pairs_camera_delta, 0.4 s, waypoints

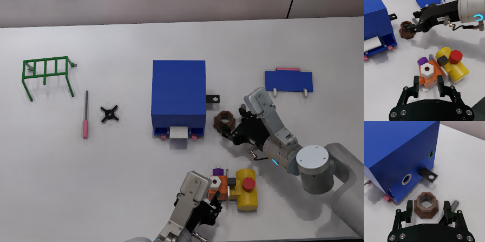R 120 -3 1098, -53 -39 75, 79 -55 27, 52. L 51 150 980, 43 -43 79, 87 42 -25, 31. Camera 1039, 0 -45 -89

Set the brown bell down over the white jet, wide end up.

R: position x=-15 y=-6 z=+23 rotation rx=-0.1 ry=-0.1 rz=-0.3 grip=+1 | L: grip=-1
